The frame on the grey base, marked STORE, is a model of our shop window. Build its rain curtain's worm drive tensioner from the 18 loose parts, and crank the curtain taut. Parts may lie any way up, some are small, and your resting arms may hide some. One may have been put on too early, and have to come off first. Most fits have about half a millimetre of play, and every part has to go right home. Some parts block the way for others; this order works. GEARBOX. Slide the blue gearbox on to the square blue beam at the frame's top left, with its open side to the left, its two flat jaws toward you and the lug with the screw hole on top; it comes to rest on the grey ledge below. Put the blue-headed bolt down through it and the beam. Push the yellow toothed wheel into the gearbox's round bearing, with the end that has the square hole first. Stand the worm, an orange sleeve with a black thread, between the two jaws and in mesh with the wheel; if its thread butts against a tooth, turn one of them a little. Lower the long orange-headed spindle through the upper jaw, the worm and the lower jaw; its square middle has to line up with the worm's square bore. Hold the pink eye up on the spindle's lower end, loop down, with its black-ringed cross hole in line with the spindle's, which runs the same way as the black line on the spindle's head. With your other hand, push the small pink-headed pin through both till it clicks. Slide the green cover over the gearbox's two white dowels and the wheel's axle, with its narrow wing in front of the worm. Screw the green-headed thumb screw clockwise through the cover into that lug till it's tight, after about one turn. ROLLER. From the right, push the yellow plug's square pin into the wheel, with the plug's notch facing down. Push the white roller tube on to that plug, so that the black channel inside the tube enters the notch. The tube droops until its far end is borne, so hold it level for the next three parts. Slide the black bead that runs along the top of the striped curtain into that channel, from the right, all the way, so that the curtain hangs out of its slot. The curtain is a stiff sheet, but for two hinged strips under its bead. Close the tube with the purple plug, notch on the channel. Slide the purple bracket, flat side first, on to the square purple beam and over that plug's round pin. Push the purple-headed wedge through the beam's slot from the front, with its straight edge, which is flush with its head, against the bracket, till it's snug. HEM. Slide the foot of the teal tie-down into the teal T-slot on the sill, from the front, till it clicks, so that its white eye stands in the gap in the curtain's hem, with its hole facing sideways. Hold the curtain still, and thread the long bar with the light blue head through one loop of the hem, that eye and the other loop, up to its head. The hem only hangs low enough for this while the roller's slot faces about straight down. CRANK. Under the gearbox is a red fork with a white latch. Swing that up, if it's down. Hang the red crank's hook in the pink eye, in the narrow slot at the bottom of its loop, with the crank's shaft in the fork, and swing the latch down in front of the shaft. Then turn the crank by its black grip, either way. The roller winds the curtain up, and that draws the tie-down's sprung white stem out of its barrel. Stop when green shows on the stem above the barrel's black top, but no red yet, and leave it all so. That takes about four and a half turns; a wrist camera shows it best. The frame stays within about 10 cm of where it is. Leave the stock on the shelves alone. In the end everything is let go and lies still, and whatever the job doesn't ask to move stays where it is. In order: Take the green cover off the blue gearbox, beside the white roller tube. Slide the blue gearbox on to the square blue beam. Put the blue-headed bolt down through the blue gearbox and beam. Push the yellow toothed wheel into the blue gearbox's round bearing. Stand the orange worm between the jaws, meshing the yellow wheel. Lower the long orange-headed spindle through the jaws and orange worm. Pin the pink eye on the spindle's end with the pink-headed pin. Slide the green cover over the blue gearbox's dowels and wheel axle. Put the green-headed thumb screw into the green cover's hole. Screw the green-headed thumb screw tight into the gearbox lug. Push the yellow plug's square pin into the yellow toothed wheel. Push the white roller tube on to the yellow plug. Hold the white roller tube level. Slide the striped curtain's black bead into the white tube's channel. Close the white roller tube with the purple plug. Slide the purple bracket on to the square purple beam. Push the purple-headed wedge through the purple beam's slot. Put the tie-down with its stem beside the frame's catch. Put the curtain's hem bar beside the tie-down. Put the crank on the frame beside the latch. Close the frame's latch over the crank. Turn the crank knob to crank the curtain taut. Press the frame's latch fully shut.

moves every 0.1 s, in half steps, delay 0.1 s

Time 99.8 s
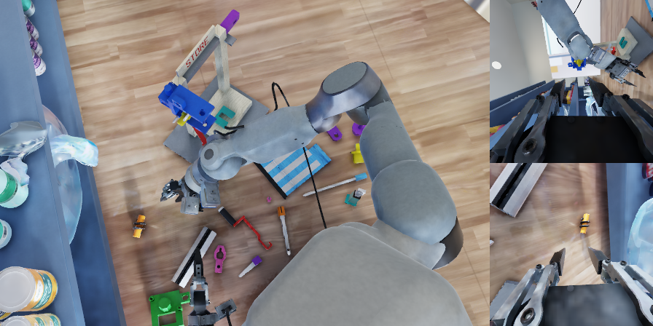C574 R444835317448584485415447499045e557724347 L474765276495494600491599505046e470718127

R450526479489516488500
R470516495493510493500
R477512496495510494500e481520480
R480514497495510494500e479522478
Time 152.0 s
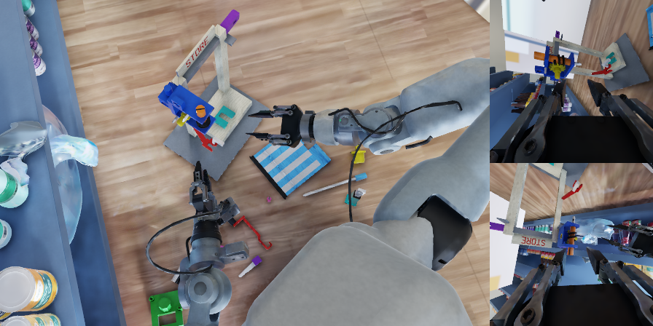C574 R503757345413545521485517403040e623652337 L476775325491530595532591474042e469751164

R534562460501512480500 L503526459484492483500
R521538472499508487500 L502512476490496490500
R516538476498504489500 L504514472493496487500
R522552477499506484500 L500520459491494481500
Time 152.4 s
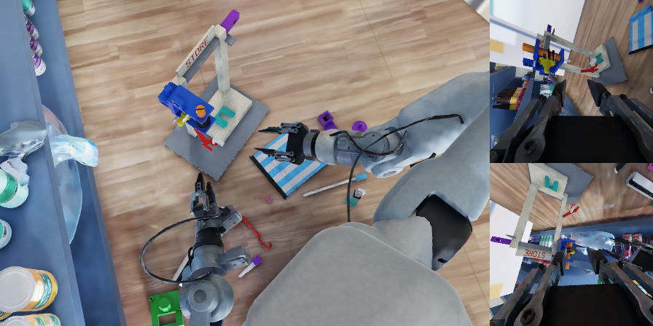C574 R508767340420554526481519404040e623658338 L476780319491539592543585468042e470749160

R528566468499508482500 L502528449488494478500
R516540476500504489500 L498514469495496489500
R515542478499502487500 L497514465496498487500
R519556479499504484500 L499520452496498479500
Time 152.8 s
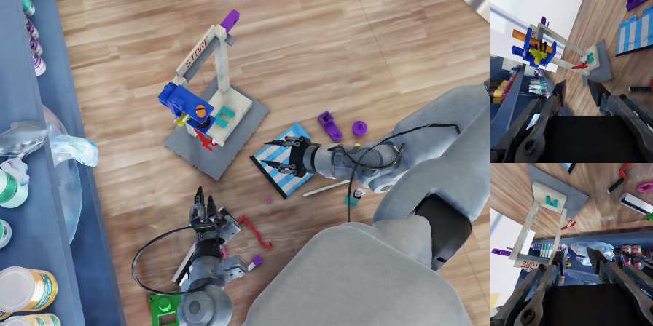C574 R512777335428563529480522404040e625667339 L477784311495545589554577465042e472746153

R522568474498504483500 L493526440495496477500e516468447
R516544485499502487500 L496516463496496487500e517480468
R515544486499502487500 L494512462500496486500
R517558484498502486500 L494512450504498477500
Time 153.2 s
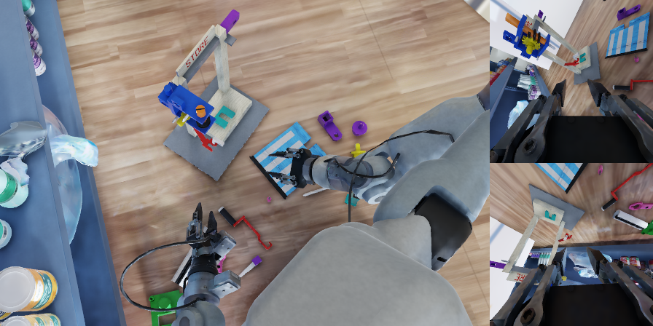C574 R515787331435570529481523404040e626677338 L477787303499546589564568465042e473740145

R519570479495500483500 L489524436501498477500
R514546489499500487500 L490518460499498487500
R512546492498500489500 L491514459502500487500
R513560488495498483500 L492508447506502480500
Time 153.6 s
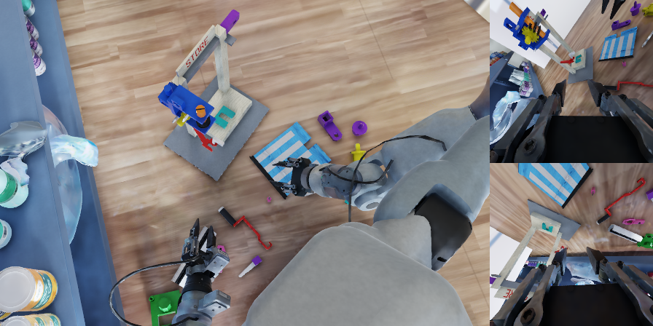C574 R518798328442577528483522404040e627687336 L477789294505544590573560467042e472733138

R517574484492498480500 L485520432504500477500
R507544493496498490500 L487514457500500486500
R509548495495498489500 L492510483
R510562493492494483500
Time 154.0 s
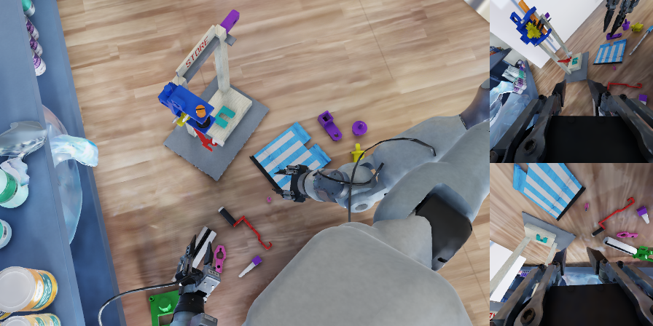C574 R520809325450584523488519403040e626696334 L475792285510542590579552467042e470727133

R510574490491494481500
R507546502498498489500e495538489
R506548500493496487500
R507558499488492484500
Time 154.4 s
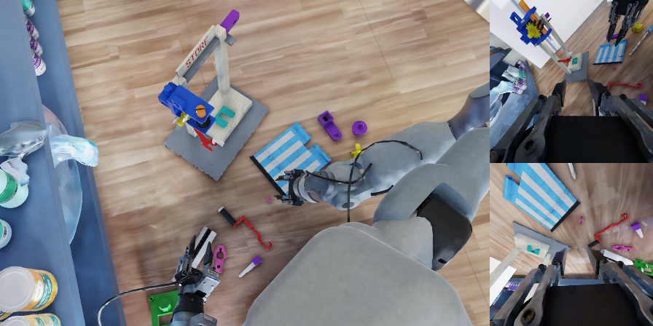C574 R522821322459590515494514401040e624704332 L475792285510542590579552467042e470727133

R504560504491492484500
R504544507495496489500
R501538504493496490500
R503534506492496491500
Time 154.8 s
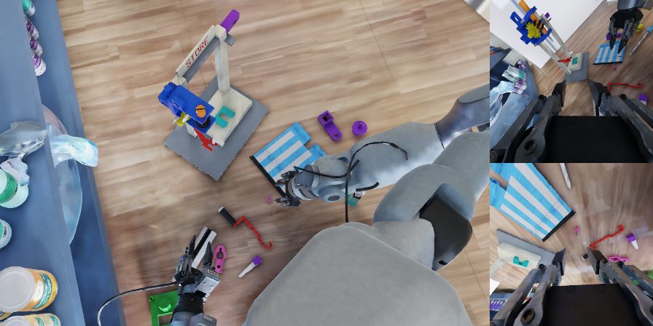C574 R522830322467594507499507400040e621710332 L475792285510542590579552467042e470727133

R500530508493496493500e475510518
R503526509496496493500e477504519
R503520506497496494500
R501518501496498496500
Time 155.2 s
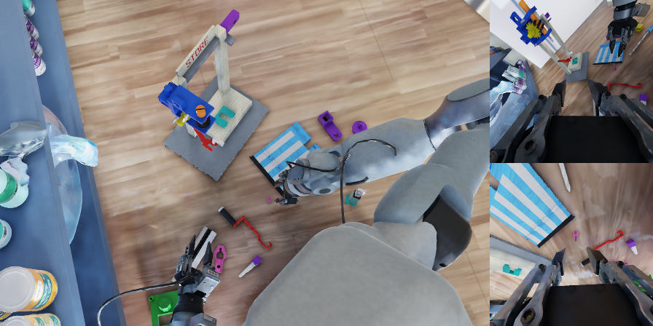C574 R522835322471596502502503400040e617713334 L475792285510542590579552467042e470727133

R503518503496498496500
R501518504497498494500
R503518506497498494500e480500516
R500510503e482494519
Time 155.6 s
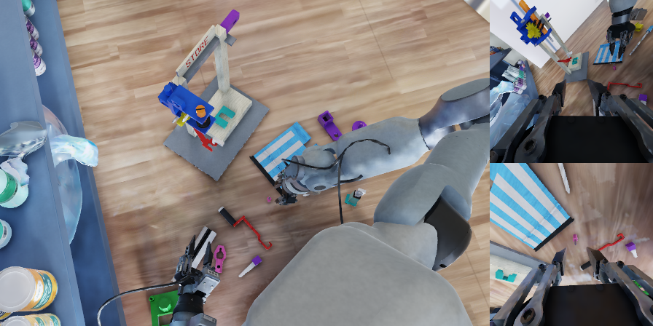C574 R522838322474597498504499400040e615714335 L475792285510542590579552467042e470727133

R503504506
R504502504
R503502503
R503502503
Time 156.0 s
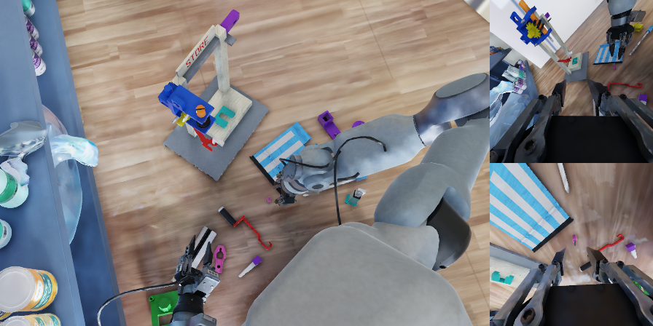C574 R522839322474597498504499400040e613714337 L475792285510542590579552467042e470727133

R503502503
hold
hold
hold
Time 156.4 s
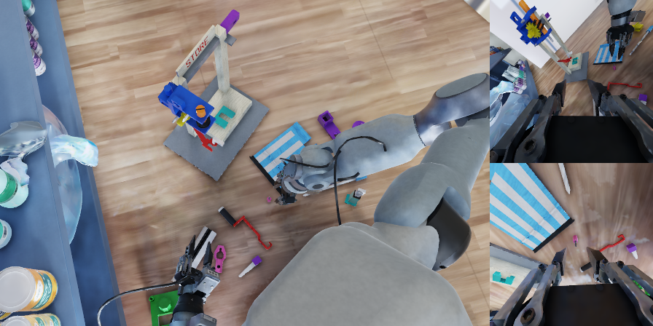C574 R522839323474597499504500400040e613714337 L475792285510542590579552467042e470727133

hold
R499514501501488501488
R496530504500478503488
R494538503499474501491
R494536505500474500500
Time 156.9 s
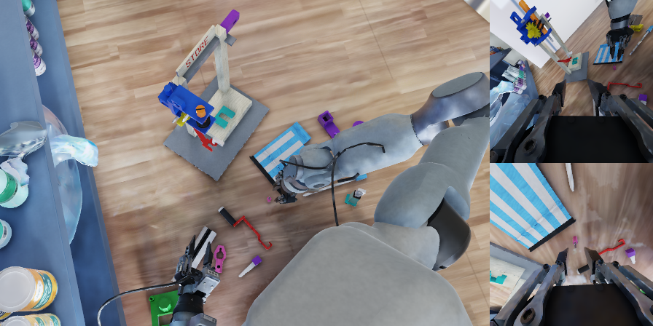C574 R521843323473596495517500401030e611715338 L475792285510542590579552467042e470727133

R493534501500484500500
R492534500e473514509
R492532497e474514508
R494526500
